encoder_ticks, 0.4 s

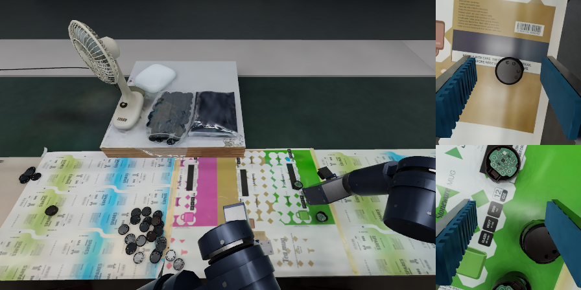R joints 150 -86 22 72 43 -83 -138, 523 -196 54, 30 10 -95, 31 -95 0, 44. L joints -113 -116 151 -88 -11 107 13, 355 14 70, 7 -23 -97, -99 -13 -4, 42. Camera 291 95 610, 59 -1 -81, -1 -100 1
3756,1064,2300,2865,2538,1099,476,44,768,731,3771,1047,1927,3262,2197,42

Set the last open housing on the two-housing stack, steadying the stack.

3862,883,2316,2462,2630,1135,345,44,971,844,3764,772,2045,3076,2131,42
